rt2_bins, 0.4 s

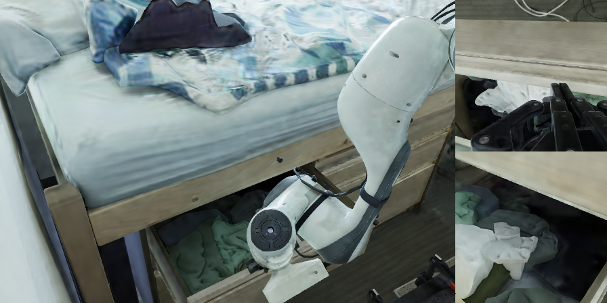R 401 228 -299, 36 -34 -87, 12 94 -32, 1. Camera -86 623 502, 70 -38 -61, -48 -88 0

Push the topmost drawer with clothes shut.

0 123 136 89 127 130 128 255
